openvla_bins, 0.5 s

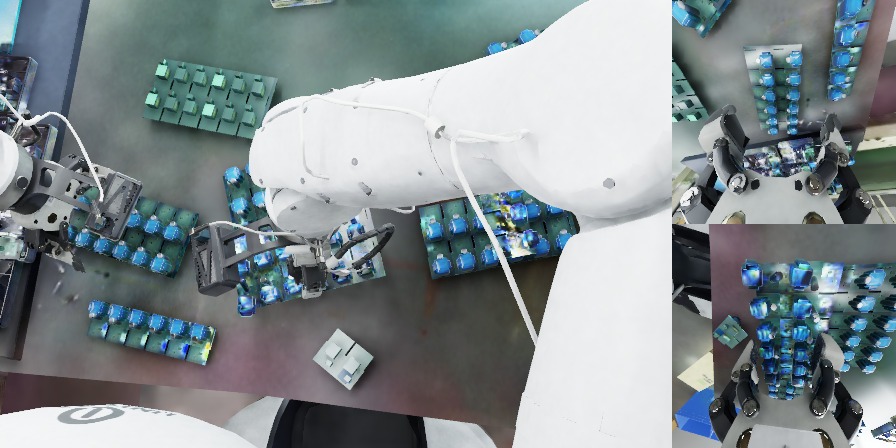R -38 46 803, -8 40 91, -21 -90 38, 77. L -297 -1 837, 34 31 89, -34 92 -19, 101. Camera 843, -17 -26 -95

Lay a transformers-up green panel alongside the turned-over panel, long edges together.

128 129 131 128 128 128 77 128 128 130 128 128 128 216
